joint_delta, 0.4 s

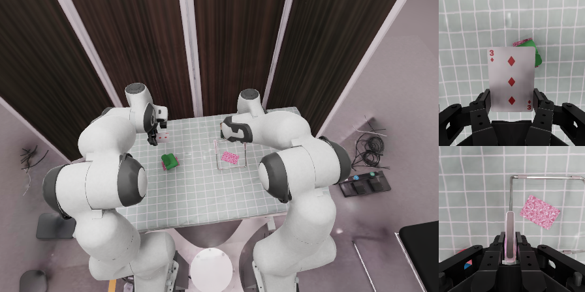R joints 8 13 3 -127 -3 139 142, 540 -149 143, 0 -2 -100, -11 99 -2, 13. L joints 12 5 -10 -129 1 133 42, 529 274 194, 0 0 -100, -100 -8 0, 52. Camera -119 -16 1193, 51 -1 -86, -2 -100 0

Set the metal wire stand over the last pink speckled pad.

R490514500468519550490487 L500500500500500500500490
